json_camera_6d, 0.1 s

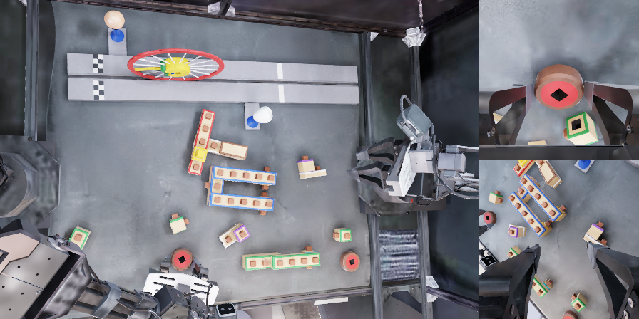R 240 10 722, -76 -3 65, 55 -57 61, 50. L -137 242 830, -21 -19 96, -93 -28 -25, 51. Camera 870, 27 -7 -96
{"right": {"position": [0.240, 0.010, 0.722], "rotation": [-0.352, -0.819, -0.453, 0.546, -0.573, 0.611], "gripper": 0.050}, "left": {"position": [-0.137, 0.242, 0.830], "rotation": [-0.315, 0.942, 0.115, -0.926, -0.278, -0.255], "gripper": 0.051}}

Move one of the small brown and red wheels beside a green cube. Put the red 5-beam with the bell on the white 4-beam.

{"right": {"position": [0.240, 0.010, 0.722], "rotation": [-0.353, -0.819, -0.452, 0.547, -0.573, 0.610], "gripper": 0.050}, "left": {"position": [-0.134, 0.245, 0.830], "rotation": [-0.308, 0.945, 0.105, -0.930, -0.276, -0.244], "gripper": 0.064}}
